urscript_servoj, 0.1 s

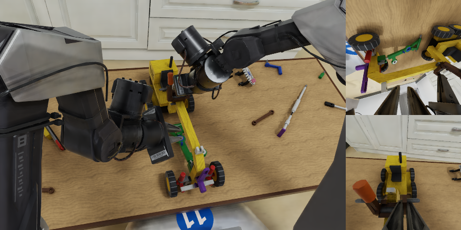R joints 48 128 -98 20 -33 30, 401 -12 449, 48 4 -87, 9 -100 0, 6. L joints -36 108 -26 -54 -18 -128, 265 48 458, 27 -75 -60, 95 12 27, 15. Camera -39 181 992, 54 -20 -81, -19 -97 12
servoj([0.8347, 2.2370, -1.7168, 0.3532, -0.5786, 0.5199]) # right
rq_move(238) # right
servoj([-0.6345, 1.8881, -0.4484, -0.9344, -0.3225, -2.2287]) # left
rq_move(215) # left

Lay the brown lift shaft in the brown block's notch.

servoj([0.8307, 2.2399, -1.7232, 0.3620, -0.5653, 0.5223]) # right
rq_move(198) # right
rq_move(216) # left
